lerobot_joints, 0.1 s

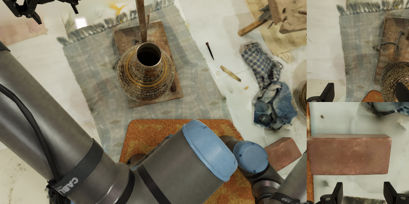R joints -152 -53 -136 -84 78 -78, -65 -497 186, -18 -5 -98, 28 -96 0, 61. L joints -61 -97 -60 -114 91 19, 512 349 481, -1 0 -100, 18 -98 0, 88. Camera 196 208 932, 12 -12 -99, -19 -98 10
{"right_j1.pos": -152.3, "right_j2.pos": -52.8, "right_j3.pos": -136.4, "right_j4.pos": -84.1, "right_j5.pos": 78.2, "right_j6.pos": -78.3, "right_grip.pos": 70, "left_j1.pos": -61.3, "left_j2.pos": -97.3, "left_j3.pos": -59.8, "left_j4.pos": -114.3, "left_j5.pos": 90.9, "left_j6.pos": 18.5, "left_grip.pos": 100}

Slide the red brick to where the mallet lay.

{"right_j1.pos": -153.9, "right_j2.pos": -52.2, "right_j3.pos": -137.2, "right_j4.pos": -84.0, "right_j5.pos": 76.6, "right_j6.pos": -79.8, "right_grip.pos": 69, "left_j1.pos": -61.3, "left_j2.pos": -97.3, "left_j3.pos": -59.8, "left_j4.pos": -114.3, "left_j5.pos": 90.9, "left_j6.pos": 18.5, "left_grip.pos": 100}
